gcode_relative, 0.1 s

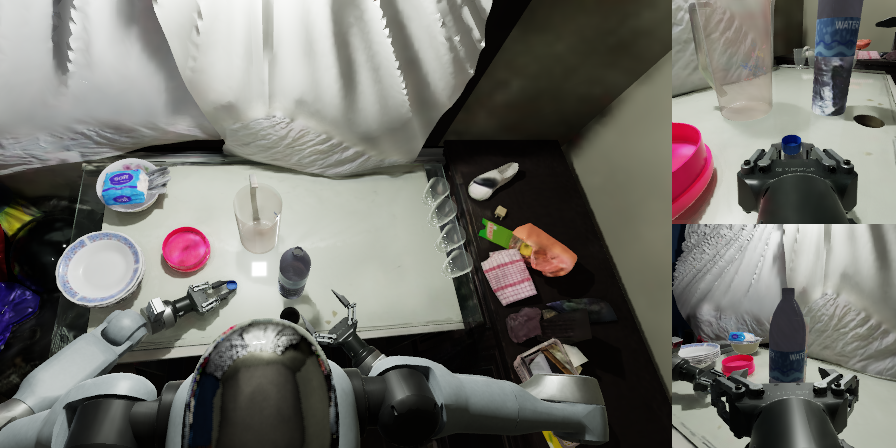R 241 -124 183, 80 59 -11, 59 -81 1, 101. L 338 111 15, 46 -82 -34, -87 -49 0, 30. Camera 7 -6 1165, 41 -17 -89, -7 -99 15

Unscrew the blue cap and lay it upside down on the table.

T1 G91 G1 X1.1 Y0.1 Z0.1 A0.0 B0.0 C0.0 S101.8
T2 G91 G1 X0.0 Y0.5 Z-0.2 A0.0 B0.0 C0.0 S0.0
